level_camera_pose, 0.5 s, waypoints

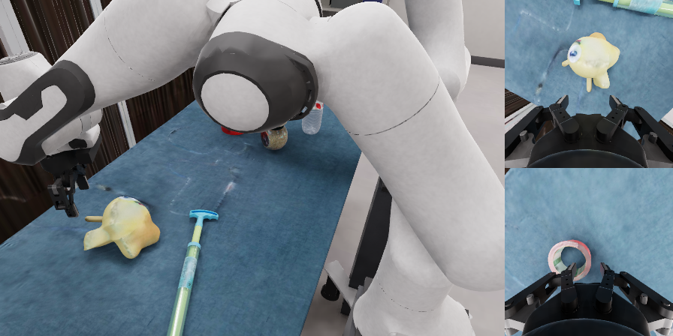R -24 582 1126, 0 100 0, 88 0 47, 50. L -397 528 565, 0 100 1, 13 1 -99, 85. Camera 662, 0 61 79, 100 0 0
R494645531500600500588500547050 L401632391500600501513501401085

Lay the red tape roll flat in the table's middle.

R494657532500600500589500547050 L402632391500600500513500401085
